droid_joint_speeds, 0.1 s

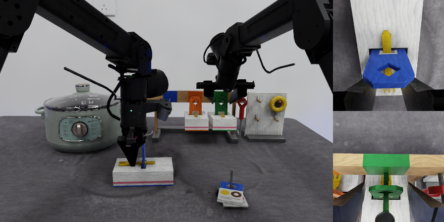R joints 17 128 112 -36 12 14, 565 -172 138, 64 -2 -77, -3 -100 1, 53. L joints -37 117 91 -64 -1 50, 311 80 54, 0 3 -100, -100 -6 -1, 27. Camera -224 -15 309, 97 3 -25, 3 -100 0

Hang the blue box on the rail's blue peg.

[0.03, -0.27, -0.13, -0.14, 0.02, 0.02, 0.38, 0.01, -0.07, 0.12, -0.18, 0.04, 0.05, 0.68]
